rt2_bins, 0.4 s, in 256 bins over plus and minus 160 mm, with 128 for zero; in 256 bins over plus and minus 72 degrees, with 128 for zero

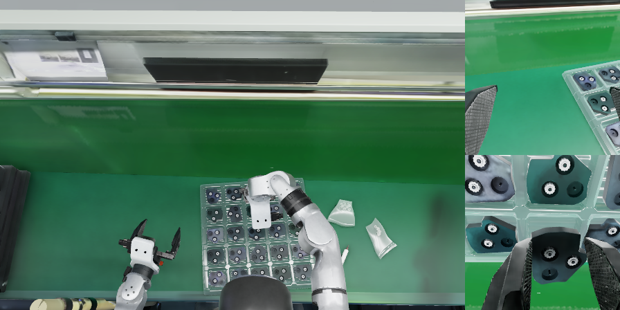R 334 -12 53, 13 5 -99, -14 99 4, 34. L 231 221 149, 92 -22 -31, -22 -97 3, 82. Camera 56 31 1057, 37 2 -93, 2 -100 -1

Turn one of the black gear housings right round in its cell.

0 136 124 125 121 129 198 172 128 128 128 128 128 128 0
